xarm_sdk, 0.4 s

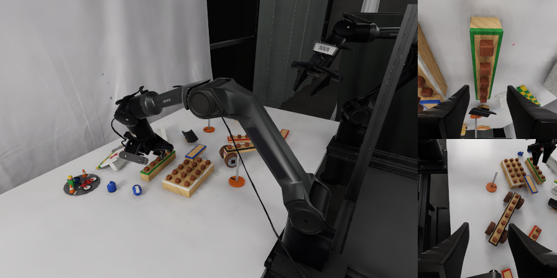R 142 -96 261, 20 68 -71, 98 -18 11, 49. L 499 228 67, 18 -46 -87, 97 21 9, 50. Camera -47 715 497, 50 -73 -47, -83 -56 0
right.set_servo_cartesian([142.4, -95.8, 261.4, 171.2, -44.5, 86.0])
right.set_gripper_position(415)
left.set_servo_cartesian([499.4, 227.7, 66.7, 174.0, 29.3, 99.0])
left.set_gripper_position(422)

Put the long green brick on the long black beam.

right.set_servo_cartesian([142.5, -95.9, 261.4, 171.2, -44.5, 85.9])
right.set_gripper_position(420)
left.set_servo_cartesian([499.6, 219.0, 40.6, 179.3, 29.8, 98.9])
left.set_gripper_position(425)
